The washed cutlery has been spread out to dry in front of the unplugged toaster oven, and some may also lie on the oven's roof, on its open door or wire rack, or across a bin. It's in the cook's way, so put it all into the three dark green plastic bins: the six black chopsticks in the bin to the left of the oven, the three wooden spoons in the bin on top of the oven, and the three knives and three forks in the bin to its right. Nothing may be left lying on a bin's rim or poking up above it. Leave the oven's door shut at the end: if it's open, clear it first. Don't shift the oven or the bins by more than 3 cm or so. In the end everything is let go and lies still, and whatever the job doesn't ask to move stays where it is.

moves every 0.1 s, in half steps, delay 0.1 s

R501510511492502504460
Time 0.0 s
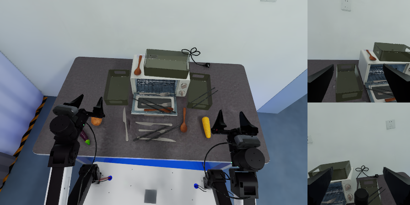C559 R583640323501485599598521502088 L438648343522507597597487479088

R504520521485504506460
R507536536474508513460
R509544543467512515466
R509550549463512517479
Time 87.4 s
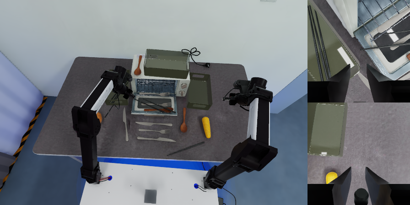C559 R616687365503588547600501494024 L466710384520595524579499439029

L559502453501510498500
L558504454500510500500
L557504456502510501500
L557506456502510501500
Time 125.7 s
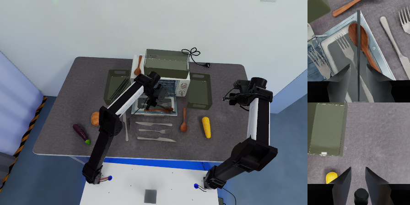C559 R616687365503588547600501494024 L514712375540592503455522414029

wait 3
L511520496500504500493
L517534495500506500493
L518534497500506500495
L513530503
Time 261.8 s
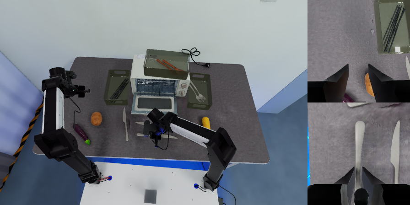C559 R504723328469595503507500600012 L403689374504588548600498496034

R497494497
R496492499
R494492501
R494492501
R494492501
R494492501
R494492501
R496492499
R496492499
R494492501
R504482508499502504490
R513470513
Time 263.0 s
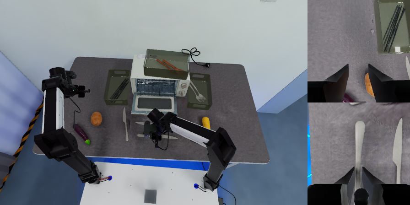C559 R505723328470595502507500600012 L403689374504588548600498496034

R529460524501510506490
R543456533502516507490
R552462535503520505490
R555470534502520504490
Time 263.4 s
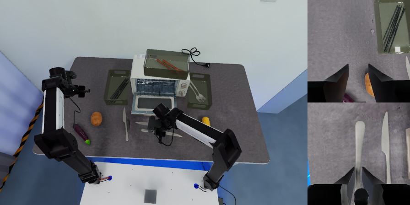C559 R512717333469595506516499599012 L403689374504588548600498496034

R557476534502522504490
R559478535502526504490
R559480535503526505490
R561482537503528505490
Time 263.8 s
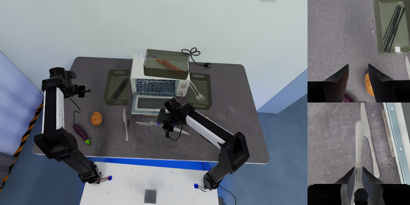C559 R523714340469594512531498595012 L403689374504588548600498496034

R562484538503528505490
R561484539506528505490
R558484540506526505490
R558482540506526505490
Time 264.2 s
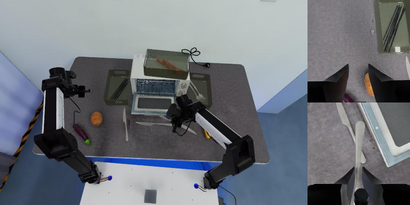C559 R538712348471594519550498587012 L403689374504588548600498496034

R560482541506528505490
R560480541506528505490
R561480542506528505490
R560480544508528506490
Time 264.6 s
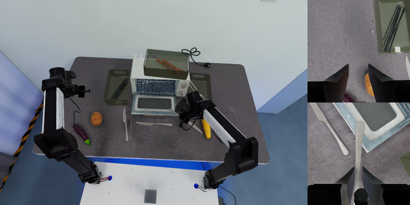C559 R550710354474593526565497576012 L403689374504588548600498496034

R559480545509526505490
R559480545507526504490
R559480548507526504490
R559480548506528505490
